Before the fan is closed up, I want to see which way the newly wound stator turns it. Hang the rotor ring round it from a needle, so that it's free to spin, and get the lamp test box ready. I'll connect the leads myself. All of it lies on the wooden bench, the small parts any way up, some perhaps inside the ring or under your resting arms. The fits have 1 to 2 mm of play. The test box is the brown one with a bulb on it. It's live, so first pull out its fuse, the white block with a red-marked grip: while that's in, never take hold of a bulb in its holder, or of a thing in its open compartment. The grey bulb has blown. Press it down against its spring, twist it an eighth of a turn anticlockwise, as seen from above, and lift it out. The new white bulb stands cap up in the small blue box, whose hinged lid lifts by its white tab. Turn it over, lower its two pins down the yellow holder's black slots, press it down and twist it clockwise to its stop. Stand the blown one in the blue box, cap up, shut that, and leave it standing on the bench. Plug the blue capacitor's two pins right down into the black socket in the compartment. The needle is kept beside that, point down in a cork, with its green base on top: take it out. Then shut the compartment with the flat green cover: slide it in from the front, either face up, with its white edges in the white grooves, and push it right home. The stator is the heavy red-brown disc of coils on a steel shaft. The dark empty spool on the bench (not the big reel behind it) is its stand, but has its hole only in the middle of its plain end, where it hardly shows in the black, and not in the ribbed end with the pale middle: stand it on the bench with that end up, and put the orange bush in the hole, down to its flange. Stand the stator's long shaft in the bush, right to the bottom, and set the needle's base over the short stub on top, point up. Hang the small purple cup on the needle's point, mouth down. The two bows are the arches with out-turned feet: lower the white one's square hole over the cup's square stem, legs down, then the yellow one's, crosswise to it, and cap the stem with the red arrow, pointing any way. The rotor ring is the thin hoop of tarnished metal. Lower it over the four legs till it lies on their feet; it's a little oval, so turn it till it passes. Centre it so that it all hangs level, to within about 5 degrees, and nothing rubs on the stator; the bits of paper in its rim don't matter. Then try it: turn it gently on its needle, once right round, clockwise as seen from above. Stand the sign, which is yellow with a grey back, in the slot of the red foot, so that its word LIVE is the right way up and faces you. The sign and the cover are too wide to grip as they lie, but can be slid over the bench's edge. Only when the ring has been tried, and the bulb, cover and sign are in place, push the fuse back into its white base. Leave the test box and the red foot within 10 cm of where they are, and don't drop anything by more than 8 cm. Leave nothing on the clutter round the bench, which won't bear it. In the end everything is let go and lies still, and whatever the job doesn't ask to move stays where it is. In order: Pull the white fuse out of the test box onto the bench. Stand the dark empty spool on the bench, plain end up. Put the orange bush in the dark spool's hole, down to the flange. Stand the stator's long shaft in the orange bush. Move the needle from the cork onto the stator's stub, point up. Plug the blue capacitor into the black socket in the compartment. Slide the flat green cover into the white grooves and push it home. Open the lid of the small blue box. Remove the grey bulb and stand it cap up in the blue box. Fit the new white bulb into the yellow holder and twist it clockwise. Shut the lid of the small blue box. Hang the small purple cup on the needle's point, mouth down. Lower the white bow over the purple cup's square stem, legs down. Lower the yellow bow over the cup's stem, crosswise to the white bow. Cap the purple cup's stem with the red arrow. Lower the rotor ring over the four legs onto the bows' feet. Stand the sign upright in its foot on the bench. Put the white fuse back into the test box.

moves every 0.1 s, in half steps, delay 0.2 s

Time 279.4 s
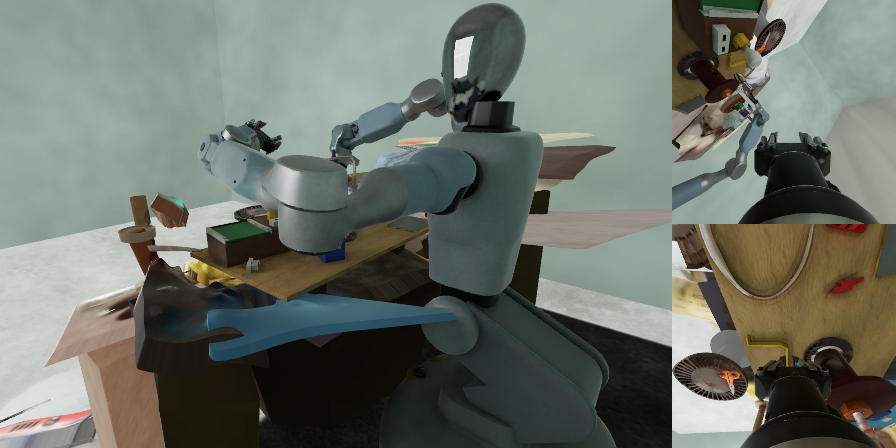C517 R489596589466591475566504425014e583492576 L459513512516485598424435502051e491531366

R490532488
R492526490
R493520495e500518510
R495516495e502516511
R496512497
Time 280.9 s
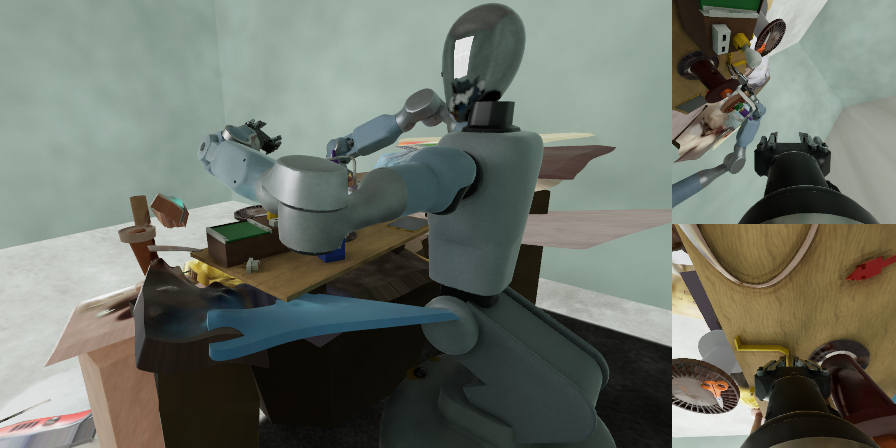C517 R485607586466591475567504426008e580499578 L459513512516485598424435502051e491531366

hold
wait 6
R500484500
R500468500
R498446500500502502497
R496436497498502502497
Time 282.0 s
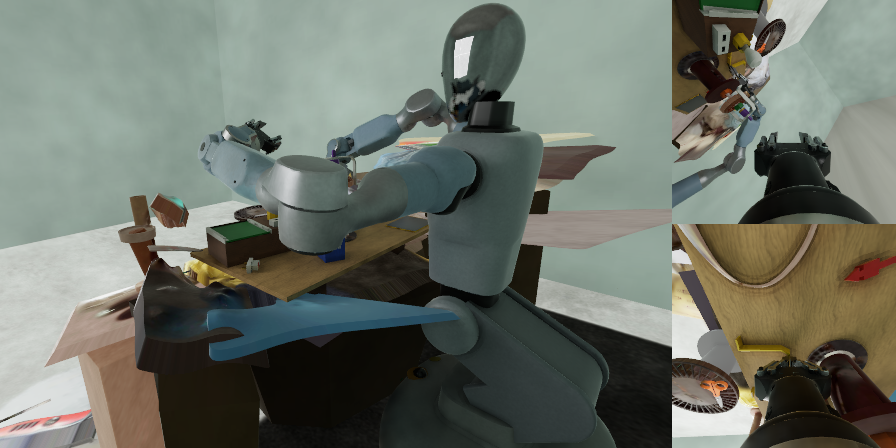C517 R486605586467591474567503426004e581498578 L459513512516485598424435502051e491531366

R488420490486510508497
R479410482479516514497
R479402482474520518497
R478402474472520517497
R480400474473518515497
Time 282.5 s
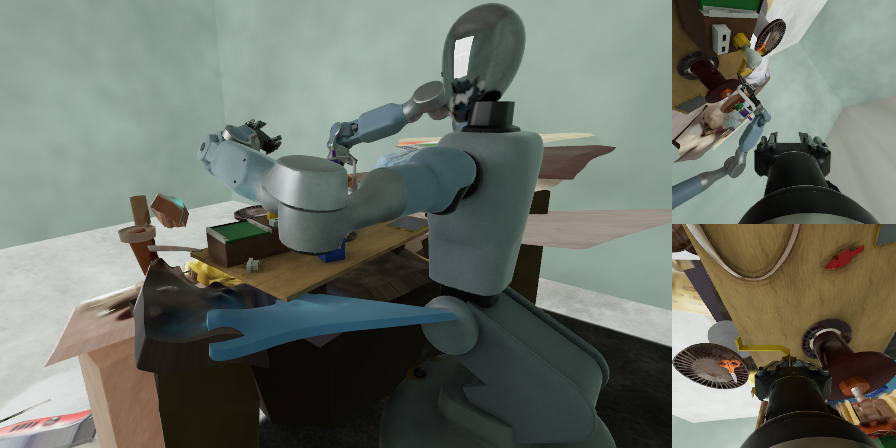C517 R482584582456583466559498419004e589492579 L459513512516485598424435502051e491531366

R481398472472518517497
R479394470472518517497
R482394468472518517497
R482392464472516517497
R489392463473516515497
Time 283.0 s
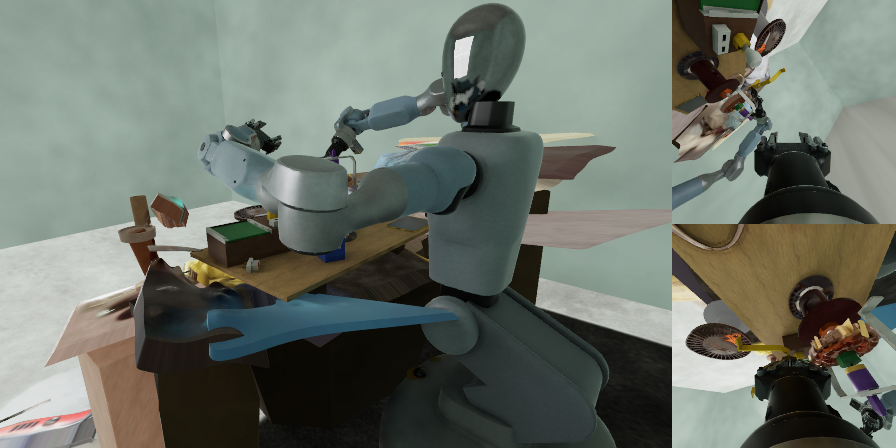C517 R476554574436563455544482412004e602489582 L459513512516485598424435502051e491531366

R492394458473512513497
R493392452473510515497
R497396451473508513497
R504400446471506513497
R509404443468508510497
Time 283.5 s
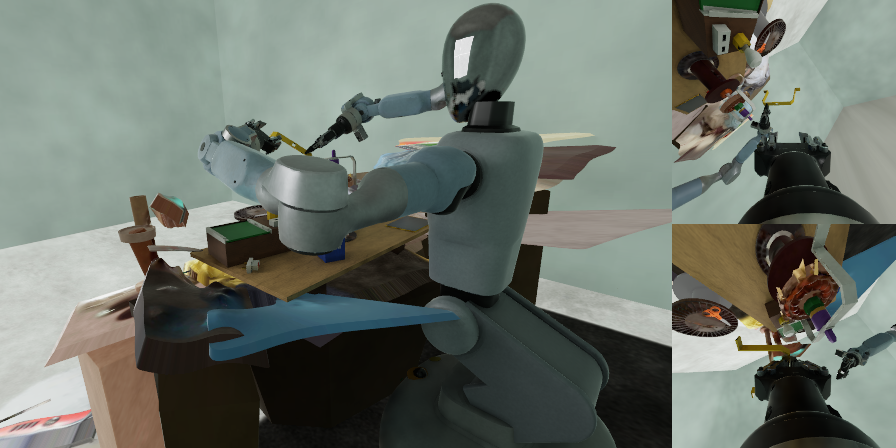C517 R473528565425544450538466414004e613488583 L459513512516485598424435502051e491531366

R513412441466508508497
R519422442466508508497
R522434447464508506497e547496497
R523448455465512504497e550498495
R523458462467514502497
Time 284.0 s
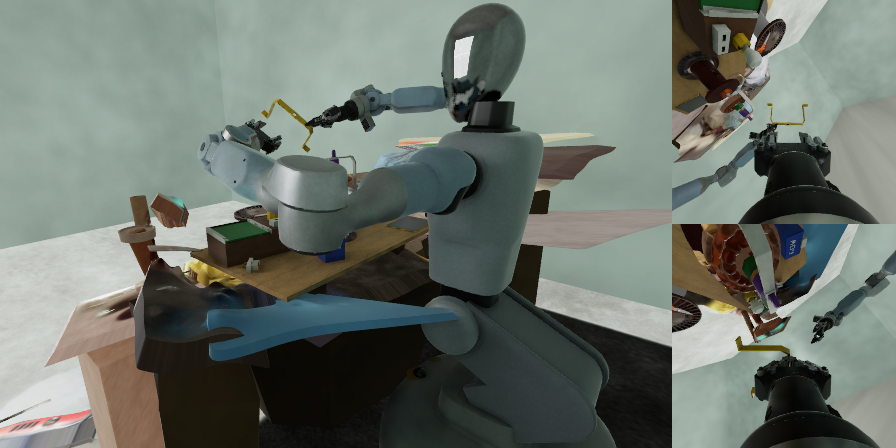C517 R476504553418520447534443425004e625488583 L459513512516485598424435502051e491531366

R527470466467514500497
R526474468467514500497
R525482474468516498497
R526488478468518498497
R528496483470518496497
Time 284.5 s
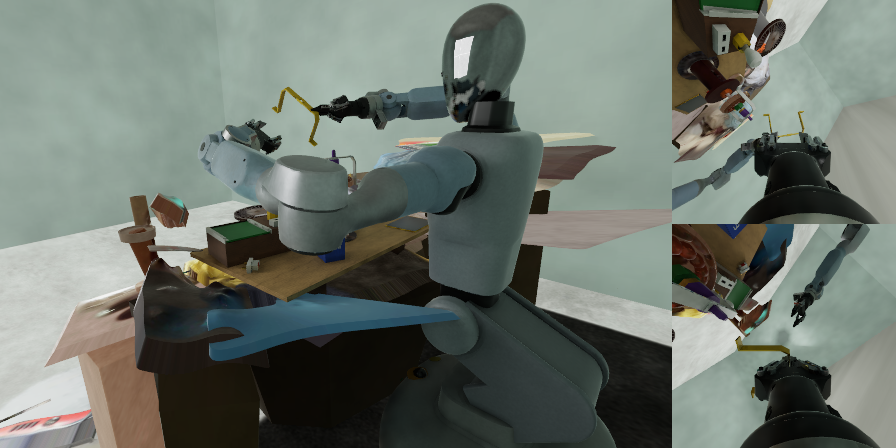C517 R482493549409502459523421444004e639491583 L459513512516485598424435502051e491531366

R529506485470516496497
R528514491470518496497
R530524493469520494497
R532534494469518492497
R533544496469516490497
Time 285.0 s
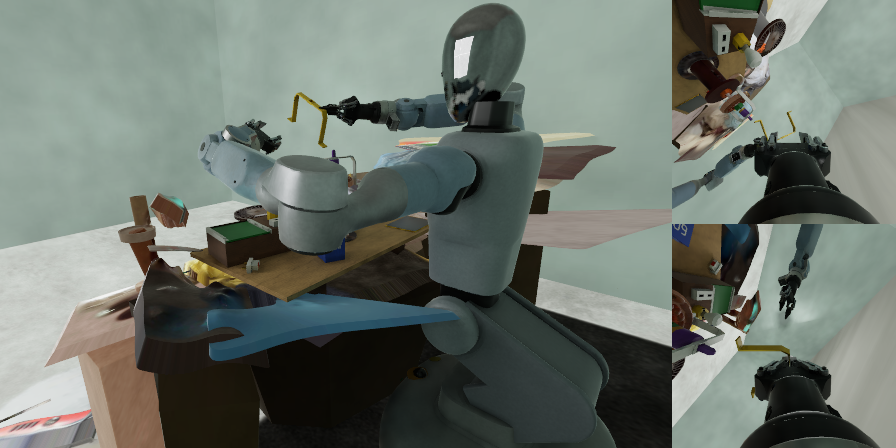C517 R487494550403496476513408463004e649497582 L459513512516485598424435502051e491531366

R535558500469516490497
R536564501471516491497
R523550496481510490497
R520546493485506491497
R520548500485508493497
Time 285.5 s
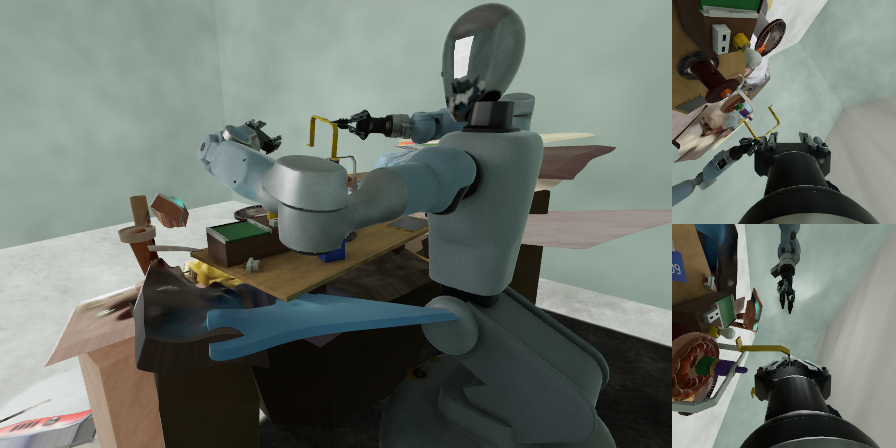C517 R495506552400500492501401487004e658505582 L459513512516485598424435502051e491531366

R520552500485508493497
R517542497489504494497
R513532498491504496497e510524502
R508528499492504497497
R505524495
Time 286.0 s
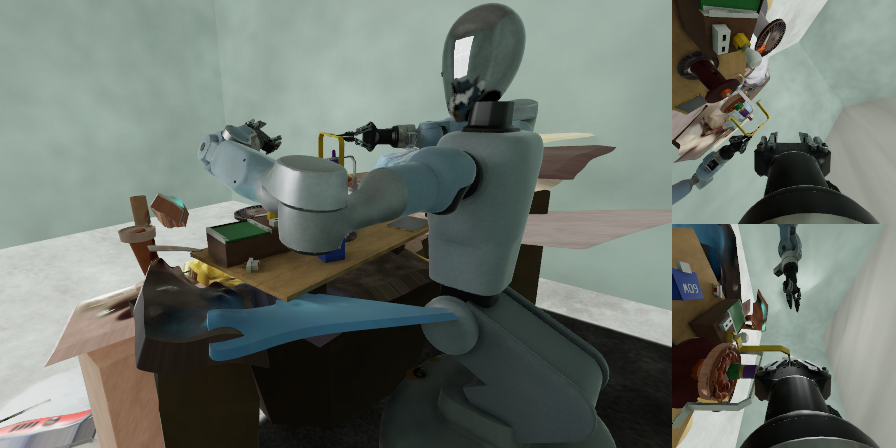C517 R499516554400503498497400497004e661509582 L459513512516485598424435502051e491531366

R502518498
R502516500
R502514500498500498497
R502514500
R502516500
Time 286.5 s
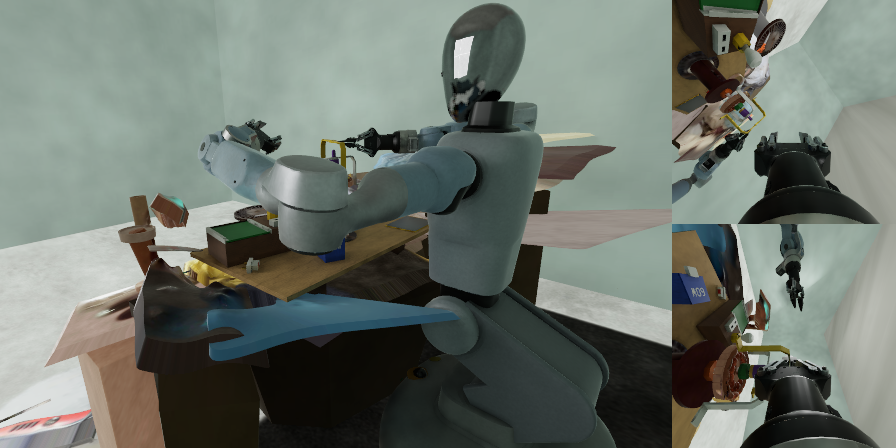C517 R499519554400504498496400498004e662511582 L459513512516485598424435502051e491531366

R502516498496500499497
R500510498
R500506500
hold
hold
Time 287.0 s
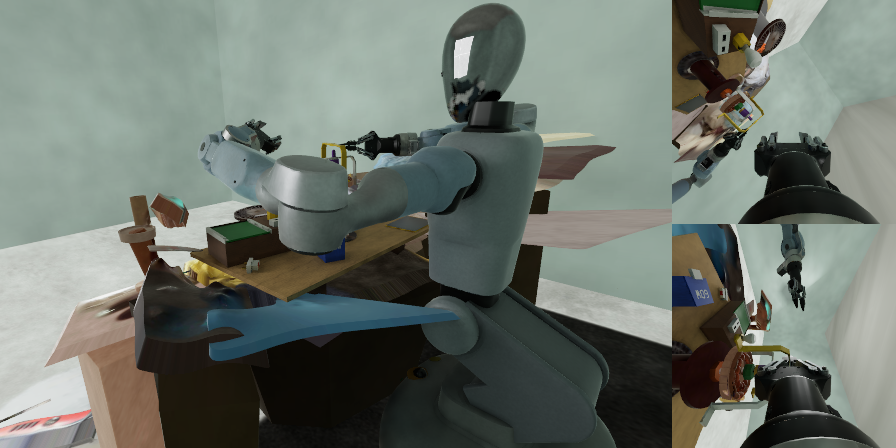C517 R500521554400504498496400500004e662512583 L459513512516485598424435502051e491531366

R500506500
R498508500
R498510500
R498512500
R500510500
R500510500
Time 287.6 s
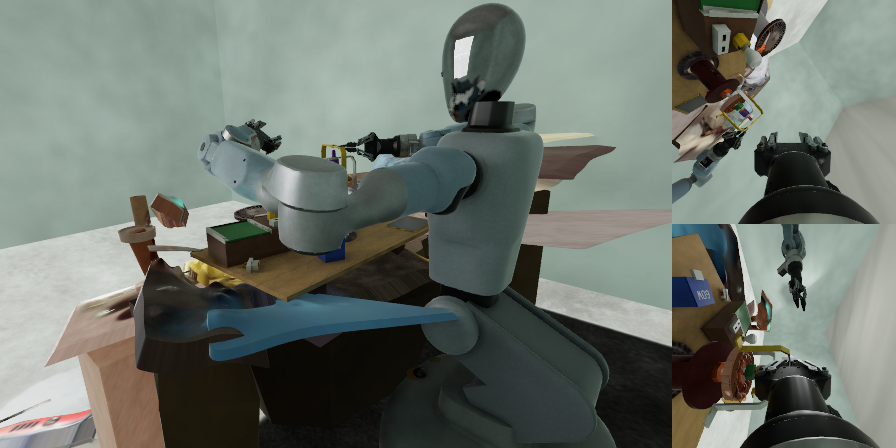C517 R499523554400504498496400500004e661512583 L459513512516485598424435502051e491531366

R500512500
R500510500
R500510498
R500514498
R500512498
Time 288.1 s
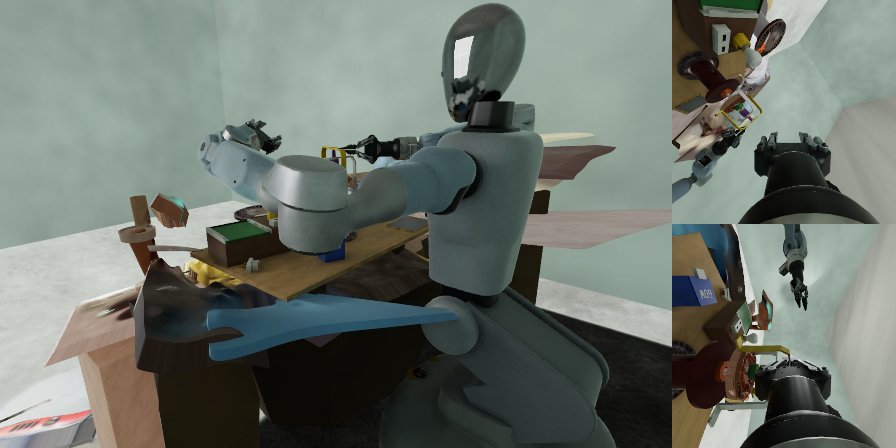C517 R499524554400503498497400500004e661512583 L459513512516485598424435502051e491531366

R500516500
R500500500500500500497
hold
hold
hold
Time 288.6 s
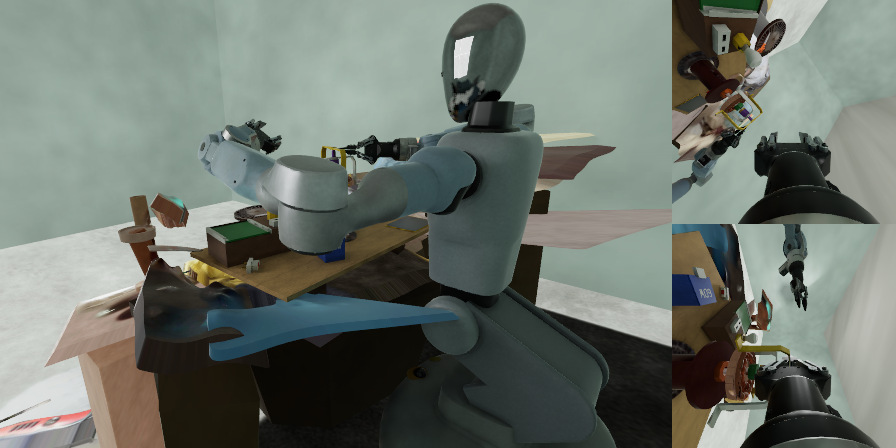C517 R499524554400503498497400500004e661512583 L459513512516485598424435502051e491531366

R500496500
R500492500
R500486498
R502484498500500498497
R502488498
R500490498
hold
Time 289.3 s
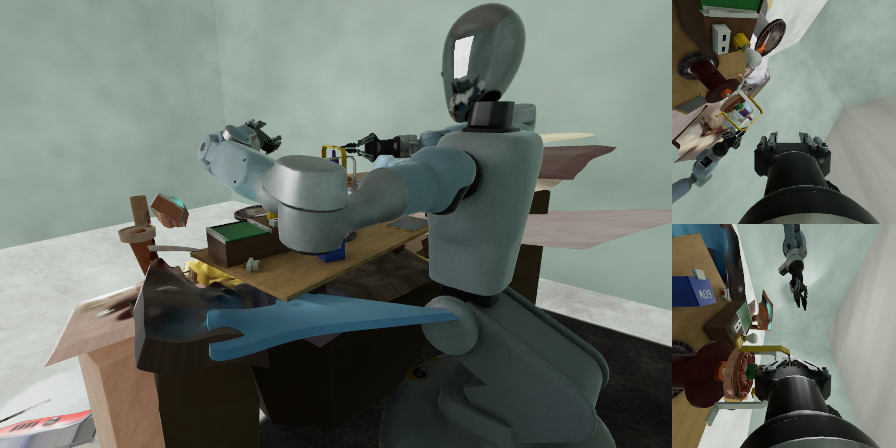C517 R500522554400505498495400500004e661512583 L459513512516485598424435502051e491531366

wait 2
R498502498
R498504498
R498510500
R500512500
R500510502
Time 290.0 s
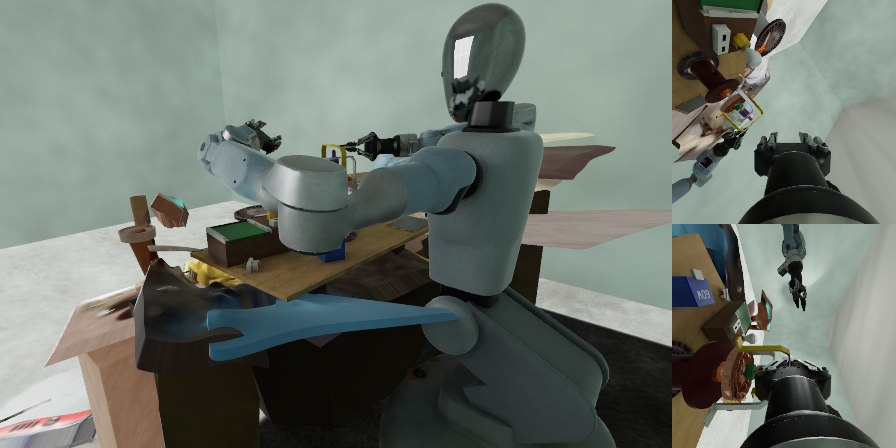C517 R499523553400504498496400500004e661512583 L459513512516485598424435502051e491531366

R500510500
R500512500
R500514500
R500512500
R500512500
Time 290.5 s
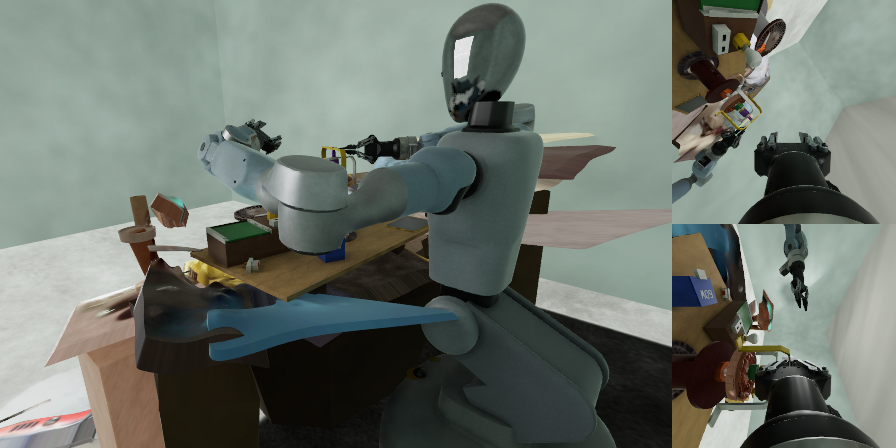C517 R499525553400504498496400500004e661512583 L459513512516485598424435502051e491531366

R500514500
R500512500
R500512500
R500512500
R500514500
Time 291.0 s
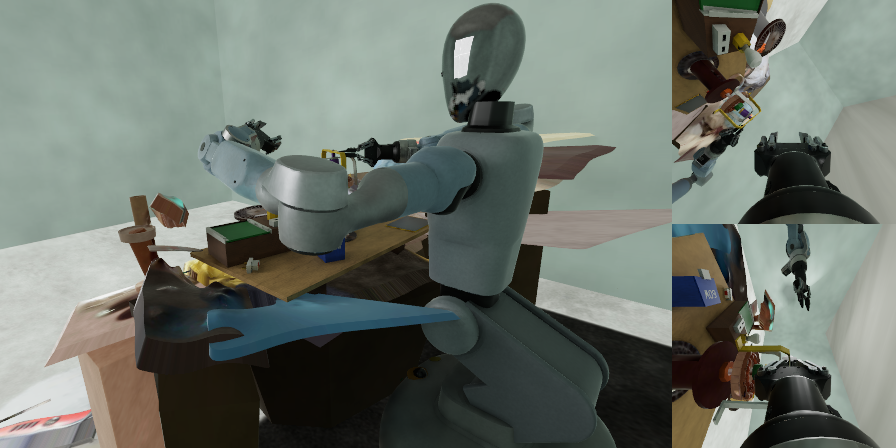C517 R499527553400504498496400500004e660512583 L459513512516485598424435502051e491531366

R500510500
R500512500
R502512500
R502512500
R500506500
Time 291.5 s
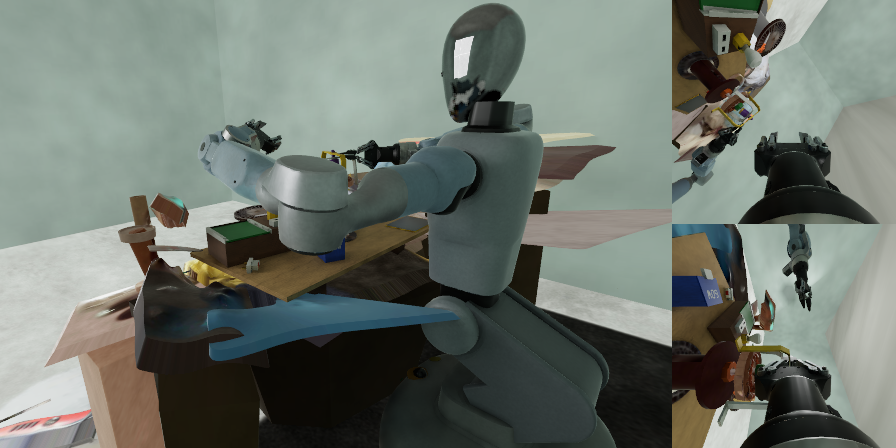C517 R499529553400504498496400499004e659512584 L459513512516485598424435502051e491531366

hold
hold
R500502502500500502528
R500502502500500502528
R500504502500500500522
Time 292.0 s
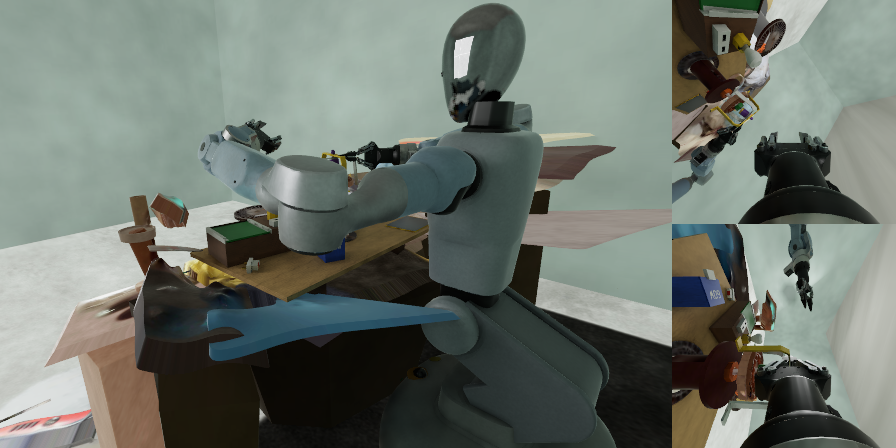C517 R500530553400504498496400500017e659512584 L459513512516485598424435502051e491531366

R500500502500500500506
hold
hold
hold
hold
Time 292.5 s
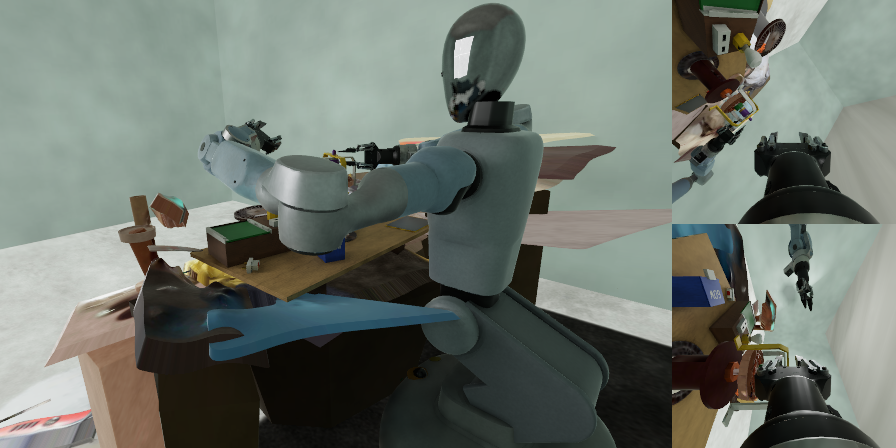C517 R499530553400504498496400500031e659513584 L459513512516485598424435502051e491531366

hold
hold
hold
hold
R518500499 L506490489502502498500
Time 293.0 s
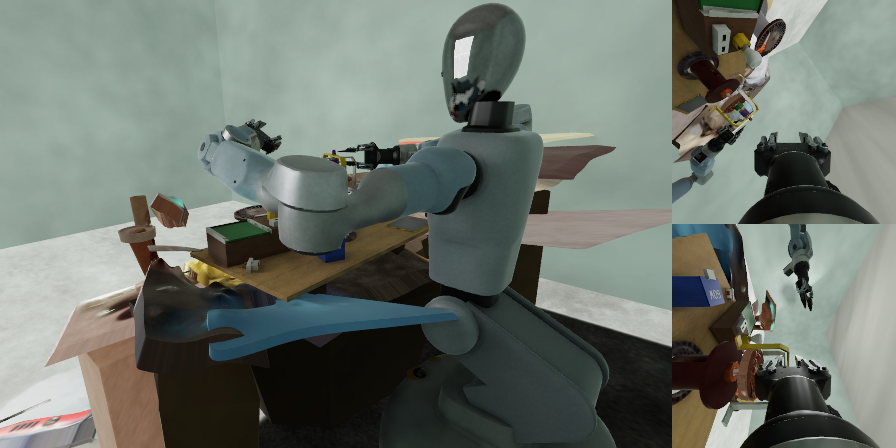C517 R500530554400504498496400500031e664517582 L459513512516485598424435502051e491531365

R538500501 L512480478
R557500498 L509482483
R567500498 L505490495
R545498496 L504498501
R535512507509494496515
R538528513522488490515
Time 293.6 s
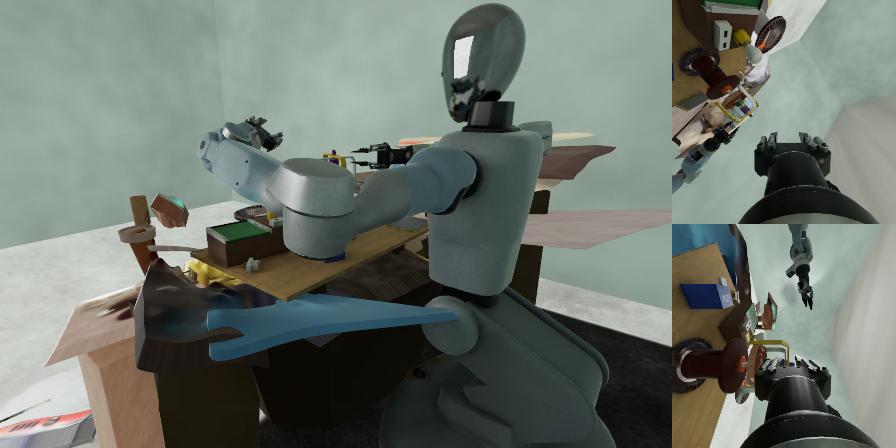C517 R512530554400504498496400500031e677529575 L460510509516484597424436502051e493532364

R533536533527490487511
R525542527529488485500
R521546520530488483500
R518550513530488481500
R513552505530488481500
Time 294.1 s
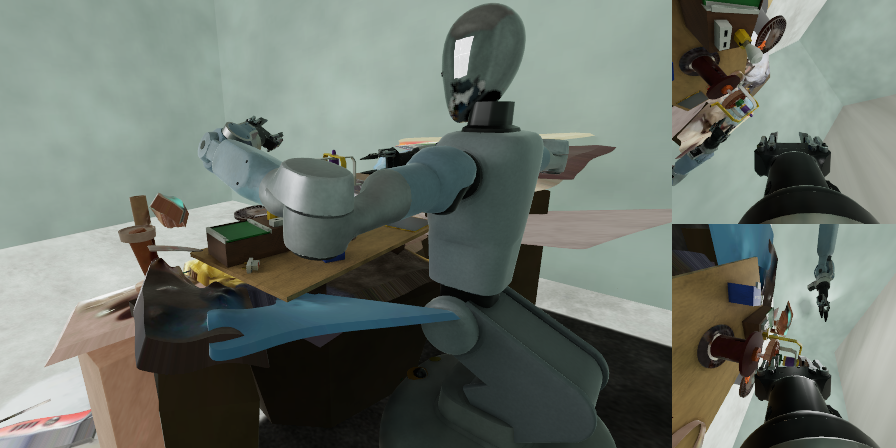C517 R519543556403521487483406471046e684540567 L460510509516484597424436502051e493532364

R512554500530490481500
R511554494532490480500
R512552492532492482500
R511550496532492482500
R513552498534492482500
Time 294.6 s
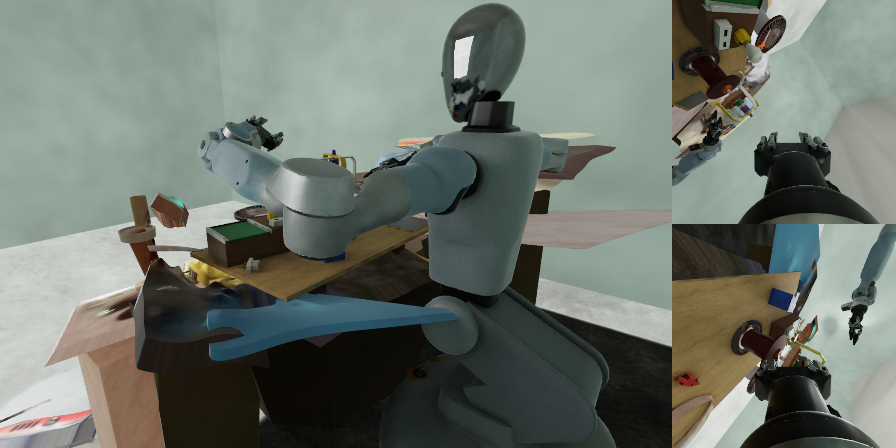C517 R522556555409540488472420446046e684539568 L460510509516484597424436502051e493532364

R514548513534494482500
R517550519532496482500
R518548536534496482500
R521548542532496480500
R511528528518500489500
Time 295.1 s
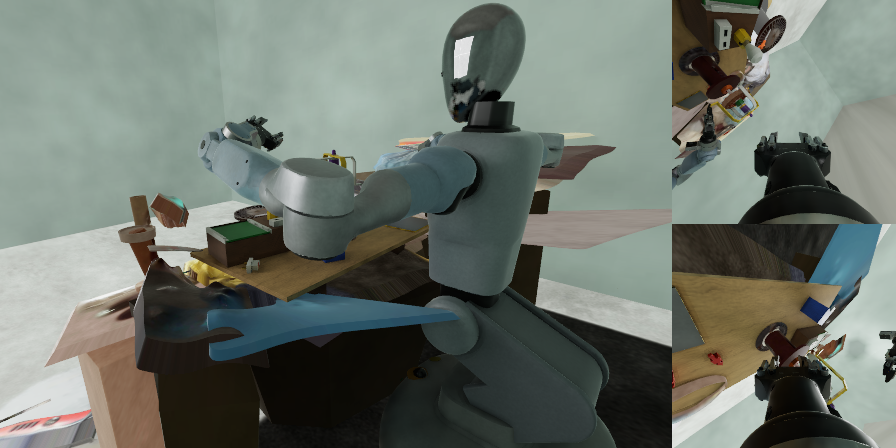C517 R526572560419558500464450422046e681535571 L460510509516484597424436502051e493532364

R512526533516500491500
R520538546521498484500
R517532542519500485500
R516528544519500487500
R521534553521500484500
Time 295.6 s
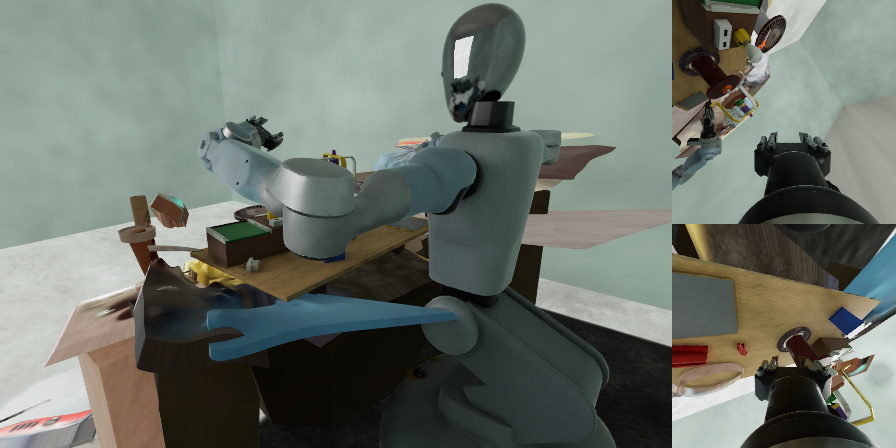C517 R529580568425566510460467415046e680532573 L460510509516484597424436502051e493532364

R520534555519502483500
R521530551517500485500
R519528548515500484500
R516522544512500488500
R514518535512500490500
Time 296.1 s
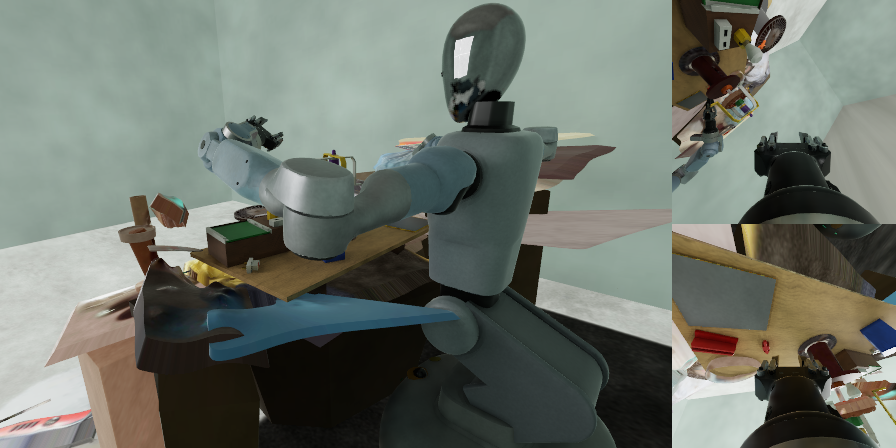C517 R534589581435573522457488411046e678530574 L460510509516484597424436502051e493532364

R510514520507502493500
R507510516505500495500
R507510518505500495500
R507510518505500495500
R506508513505500495500
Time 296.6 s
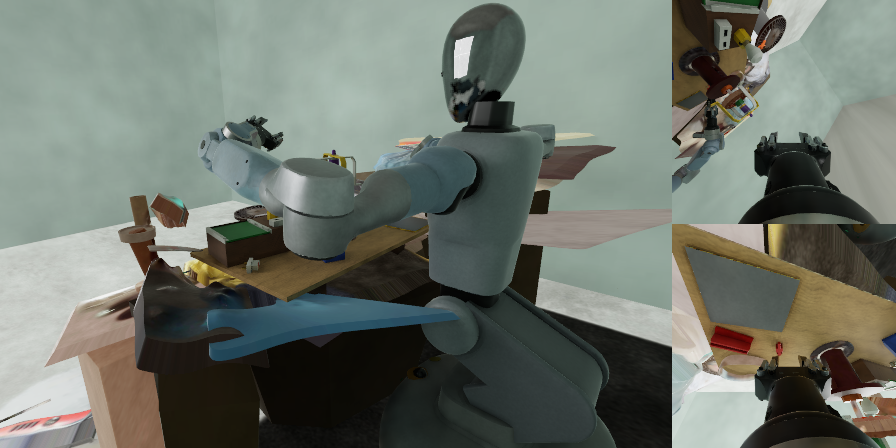C517 R537592588440575528456498410046e676528575 L460510509516484597424436502051e493532364

R506508511
R504506509503500496500
R504506509503500496500
R504506509505500497500
R504506509
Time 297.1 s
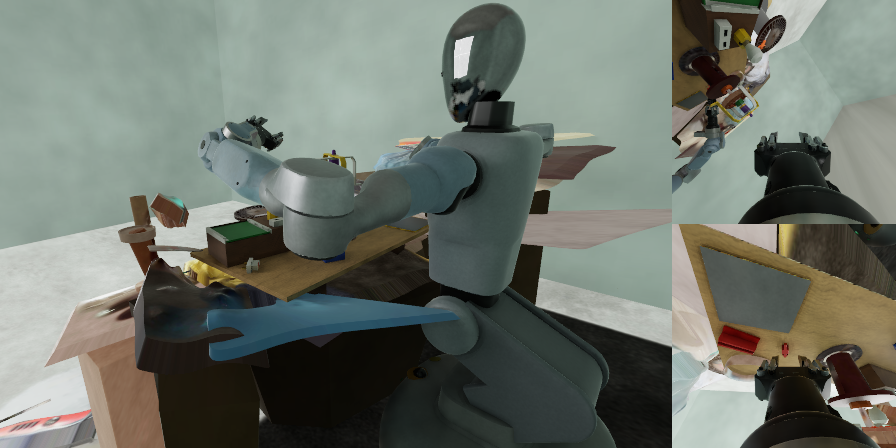C517 R537593590442576530457502410046e676528576 L460510509516484597424436502051e493532364

R504504503
hold
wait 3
R491514502
R484524507
R482532511
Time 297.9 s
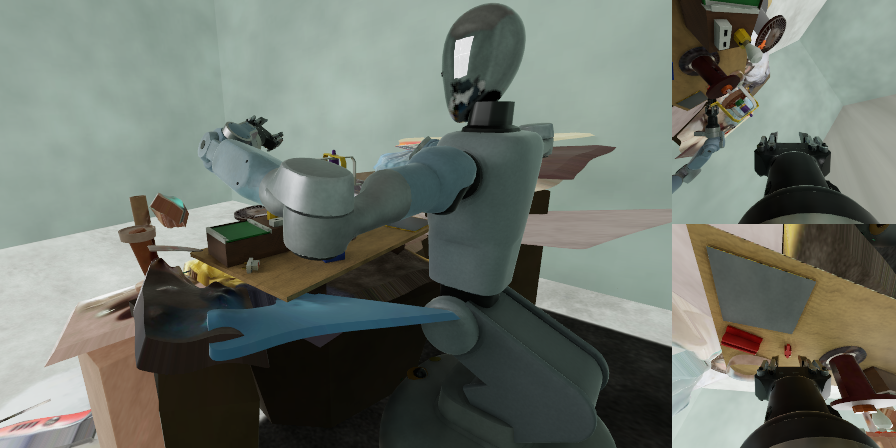C517 R537595592442575531456503410046e674526577 L460510509516484597424436502051e493532364

R479532512
R482530511500498498500
R486524508
R488520508
R491516506
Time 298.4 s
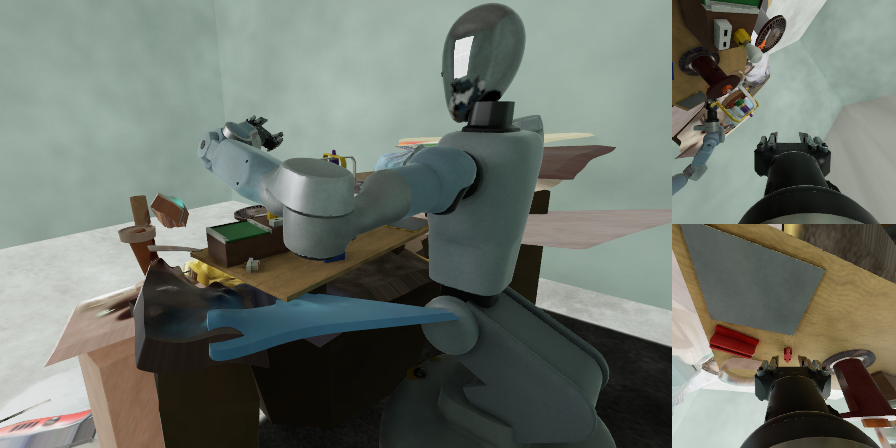C517 R533602594442576530457504410046e668521581 L460510509516484597424436502051e493532364

R493512505
R495508503e485482505
R495506503e485482505
R493504505
R493506505
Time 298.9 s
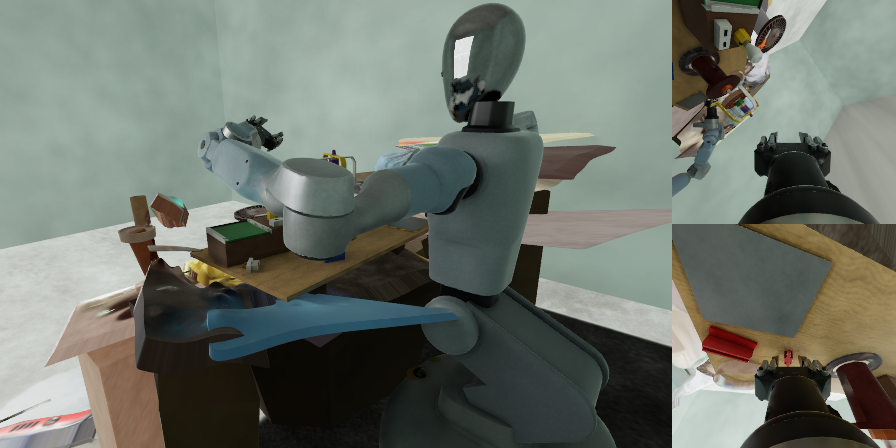C517 R531605595442576530457504410046e664518583 L460510509516484597424436502051e493532364

R493508503
R496506501
hold
R500500500498502500460
R500500500498502500460
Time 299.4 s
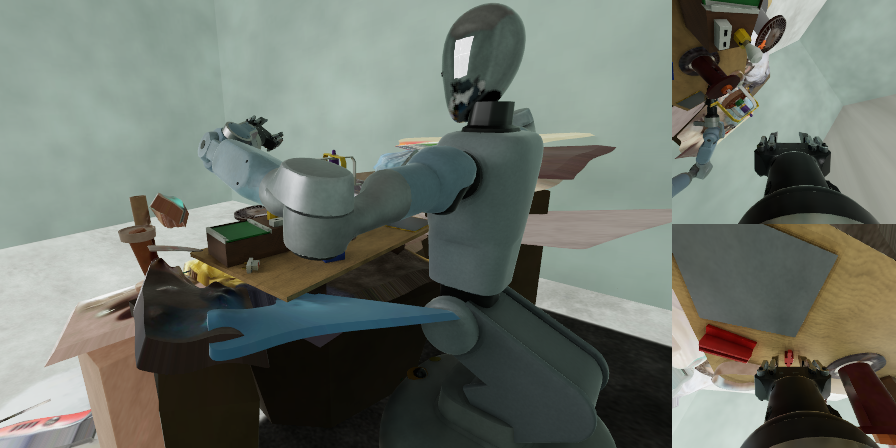C517 R530606595443576530457504410040e662516583 L460510509516484597424436502051e493532364

R498498502500500500466
R498498502500500500482
R500498500500500500482
R500500500500500500482
hold
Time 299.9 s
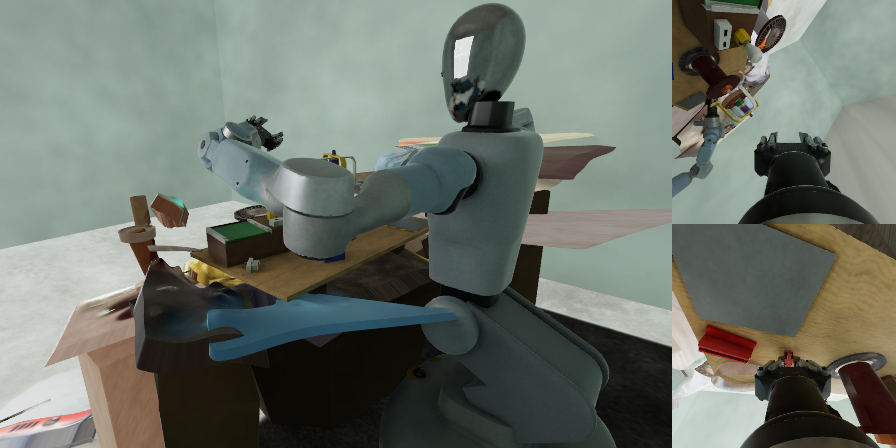C517 R530606596443576530457503410020e662516583 L460510509516484597424436502051e493532364

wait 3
R500484500
R500468500
R496446501
R496436501502502502490
R486418512505510507490
R476408518506516509490
R470396519508518512490
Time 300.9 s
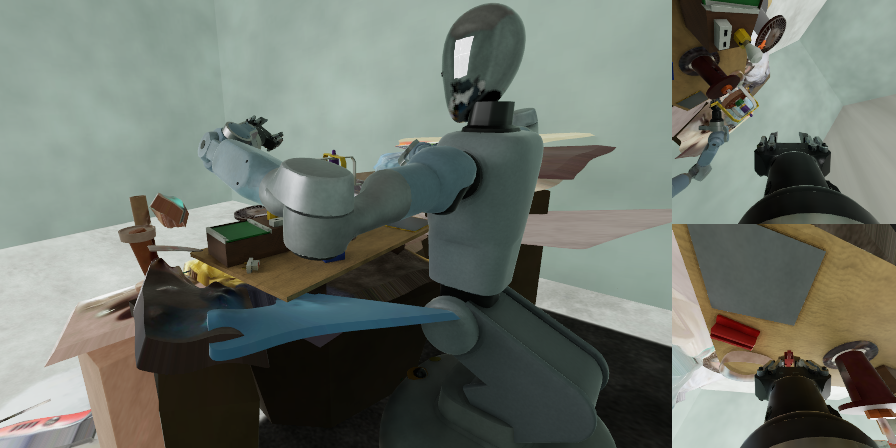C517 R528591598443575534452503412020e663513582 L460510509516484597424436502051e493532364

R470392519508520512490
R473390513506522509490
R476386510507524507490
R473384503509524506490
R472386495508524503490
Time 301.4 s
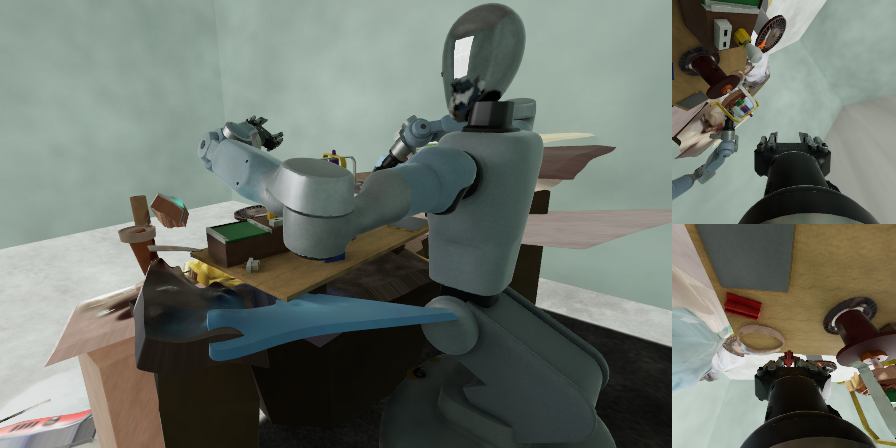C517 R521564602447569550434503425020e655501581 L460510509516484597424436502051e493532364

R469390482508522501490
R464390475508520501490
R457400457508518501490
R454408451506518501490
R449422436502516498490
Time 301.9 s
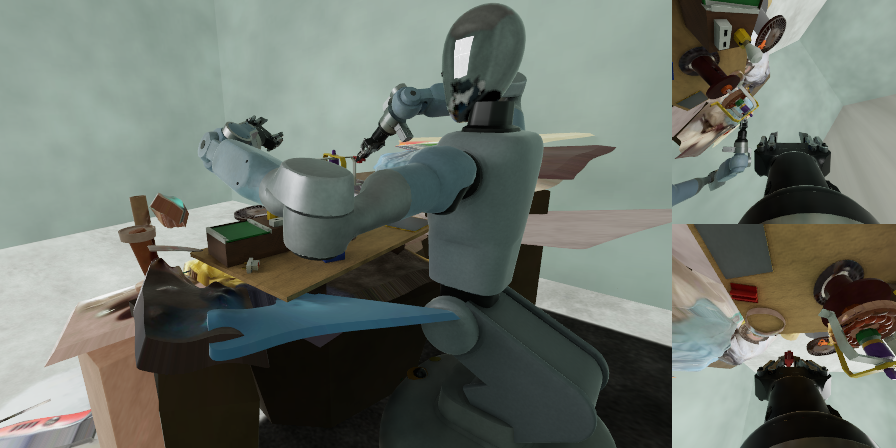C517 R513539595458566563421507440020e638480574 L460510509516484597424436502051e493532364

R446428431500516498490e412410427
R449448436498514500490e425420423
R459458448496512501490
R464472451494512499490
R475480471496508499490e469462446
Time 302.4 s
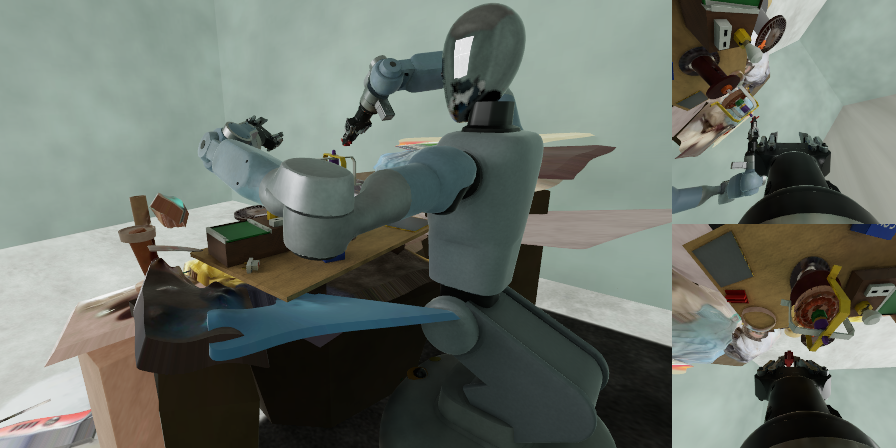C517 R501527579468568565414507450020e619462560 L460510509516484597424436502051e493532364

R477490469494508499490e471462440
R483488468494512499490
R477490461494510499490
R479492470492508501490
R484496477494506501490e479482458
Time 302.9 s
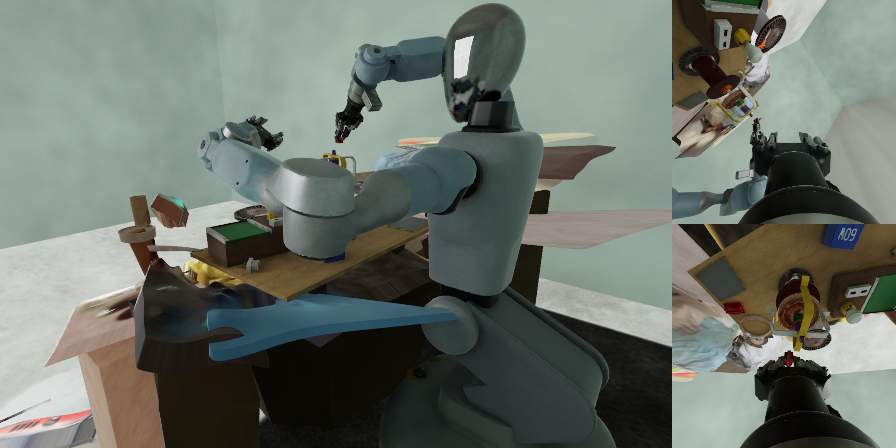C517 R495525569474573563410505457020e610456549 L460510509516484597424436502051e493532364

R490496486496504499490e490480455
R493498493500504500490
R495506495
R496510491498502500490
R498512491
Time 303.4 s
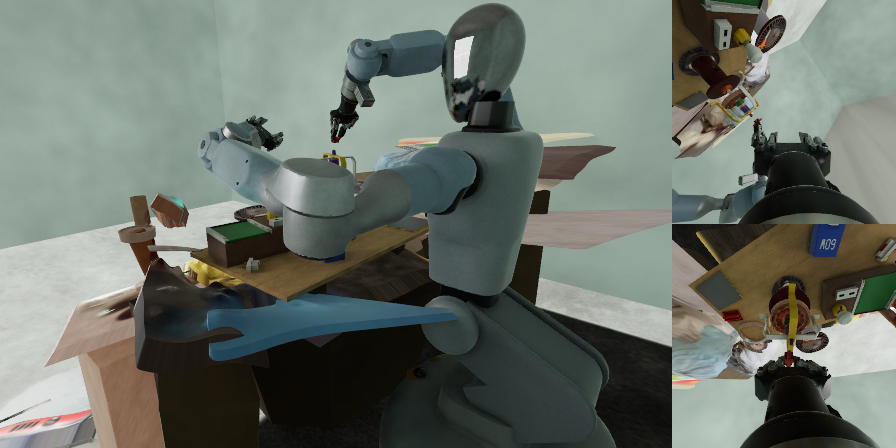C517 R493525566476574562409504460020e606453543 L460510509516484597424436502051e493532364

R495510493498502498490e491494482
R495508493e491494480
R496504497500502500490
R498504498
hold
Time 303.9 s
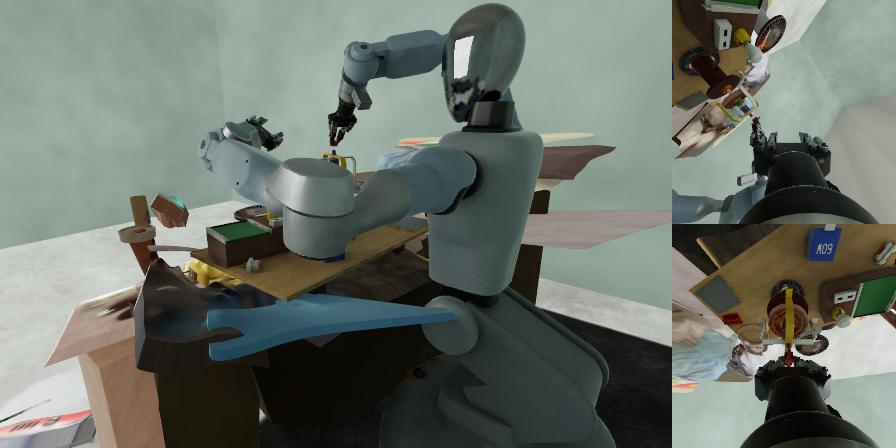C517 R492527564477576561408504461020e604453541 L460510509516484597424436502051e493532364

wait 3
R500504500
R500508500
R502510500
R502512500498500500490
R500508502
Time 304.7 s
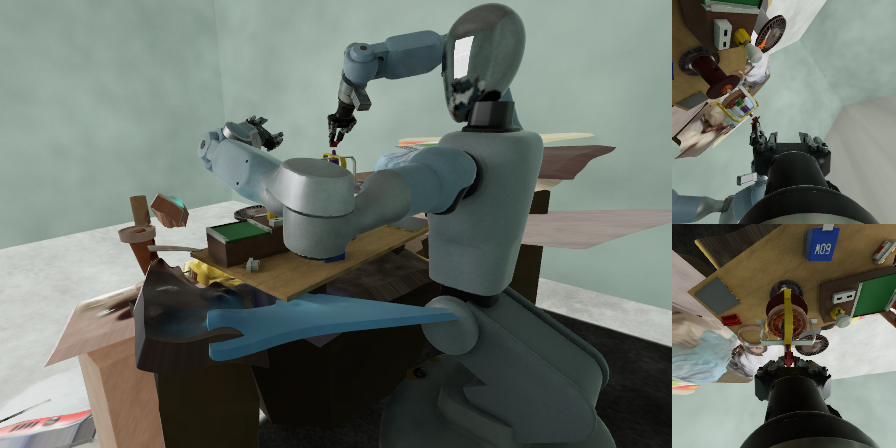C517 R492529564477576561408504461020e603453541 L460510509516484597424436502051e493532364

R502510502
R500510500
R502508500
R502508502
R500510502
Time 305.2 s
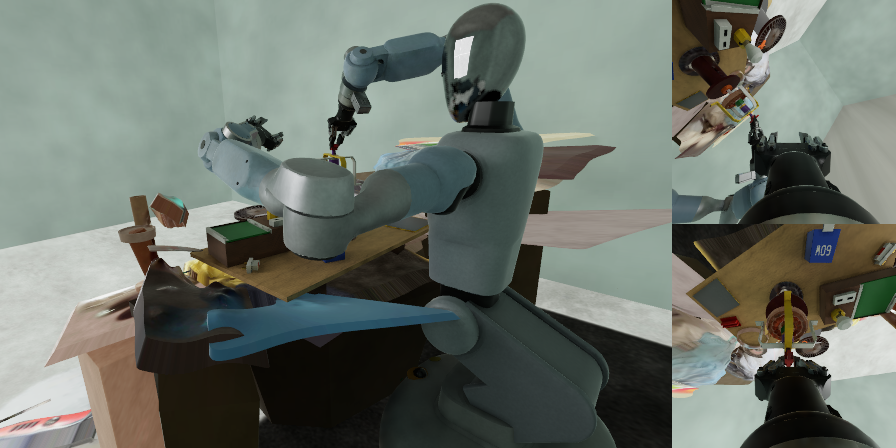C517 R492531564477576560408503461020e603453542 L460510509516484597424436502051e493532364

R500510502
R502510502
R502508500
R500508500
R500510502
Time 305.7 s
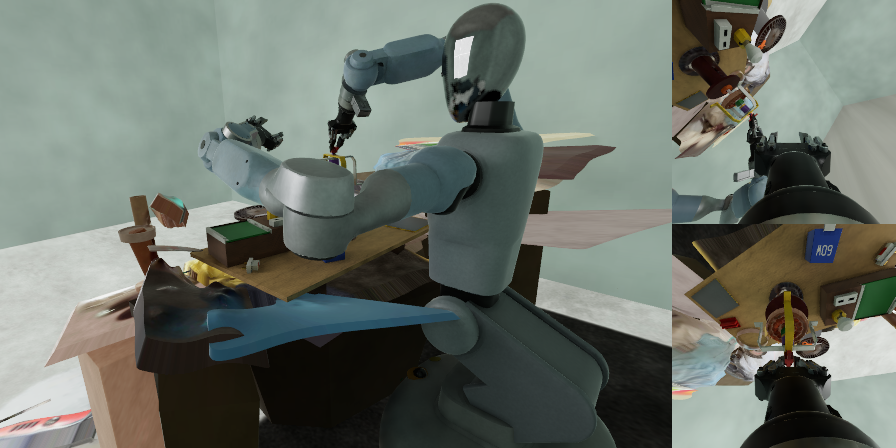C517 R492533564478577560408504461020e602453542 L460510509516484597424436502051e493532364

R500508502
hold
hold
hold
R500500500502500500527
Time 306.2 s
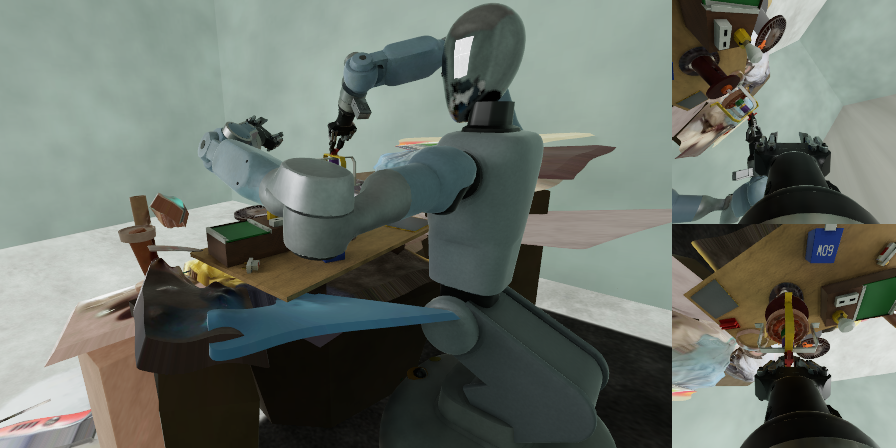C517 R492534564477576560408503461020e602453542 L460510509516484597424436502051e493532364

R500500500500500500527
R502500500500500500524
R500500500500500500508
R500500500
hold
hold
